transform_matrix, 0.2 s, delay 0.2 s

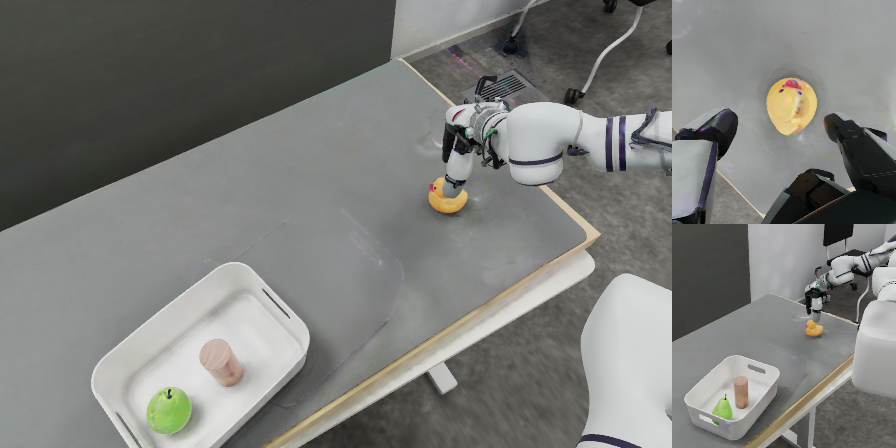R 198 -395 94, -3 14 -99, 26 -95 -14, 72, tips 31 20 153, 31 119 160, 2 70 89, -16 71 84, -36 71 81. Camera 204 180 753, 20 -51 -84, -94 -35 -1
matrix: 0.964 0.263 -0.032 0.198 0.265 -0.954 0.138 -0.395 0.006 -0.142 -0.990 0.094; gripper: 0.072; thumb: 0.031 0.020 0.153; index: 0.031 0.119 0.160; middle: 0.002 0.070 0.089; ring: -0.016 0.071 0.084; little: -0.036 0.071 0.081

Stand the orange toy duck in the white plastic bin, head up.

matrix: 0.970 0.240 -0.030 0.198 0.242 -0.961 0.137 -0.396 0.004 -0.140 -0.990 0.078; gripper: 0.070; thumb: 0.032 0.020 0.153; index: 0.032 0.119 0.160
